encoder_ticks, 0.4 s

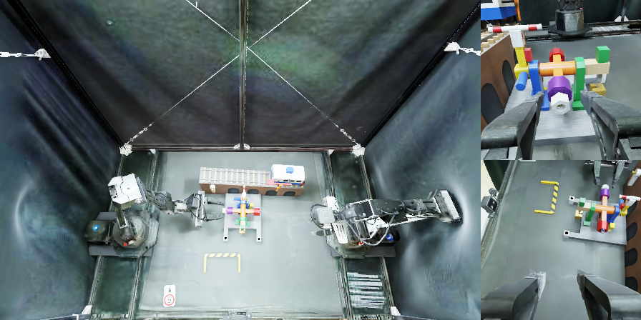R joints 6 -51 36 0 66 0, -27 -245 291, -7 61 -79, 99 12 1, 33. L joints 27 16 64 29 -77 -3, 83 82 100, -3 -100 -9, -100 3 -1, 38. Camera -228 7 1228, 44 0 -90, 0 -100 0
2119,1462,2457,2047,2804,2046,33,2356,2229,2774,2377,1170,2009,38

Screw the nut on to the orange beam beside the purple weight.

2117,1494,2451,2048,2801,2050,34,2378,2311,2767,2391,1065,1960,39
